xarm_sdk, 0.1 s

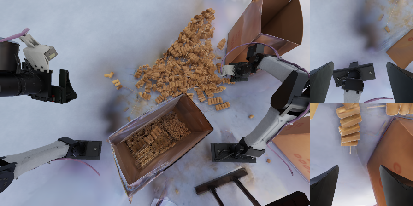R 469 -525 103, 24 -3 -97, 97 4 24, 67. L 209 339 419, 46 -12 -88, -21 -98 2, 87. Camera 53 6 830, 28 1 -96, 2 -100 -1
right.set_servo_cartesian([468.5, -525.0, 103.1, 166.3, 2.1, 92.0])
right.set_gripper_position(655)
left.set_servo_cartesian([209.3, 338.9, 419.4, 178.4, -28.4, -11.3])
left.set_gripper_position(847)

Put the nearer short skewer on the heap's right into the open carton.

right.set_servo_cartesian([463.9, -524.8, 92.4, 167.7, 2.4, 92.1])
right.set_gripper_position(658)
left.set_servo_cartesian([220.9, 360.7, 417.7, 178.3, -27.4, -11.1])
left.set_gripper_position(850)
